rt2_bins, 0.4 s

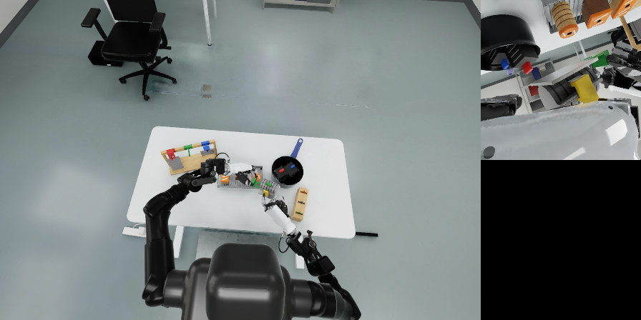R 369 -132 175, 89 15 -44, 0 94 34, 81, tips -50 85 194, -51 196 179, -63 128 153, -84 130 144, -104 131 134. L 445 -45 135, -48 -77 -41, 87 -45 -18, 32, tips 39 124 192, 44 183 194, 56 130 159, 76 134 150, 96 137 141. Camera 67 10 1147, 43 2 -90, 7 -100 2

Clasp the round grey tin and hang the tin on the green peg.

0 133 125 127 128 128 128 48 128 128 128 128 128 128 128 128 128 128 128 128 128 128 128 128 128 128 128 128 128 255 128 128 128 128 128 128 128 128 128 128 128 128 128 128 128
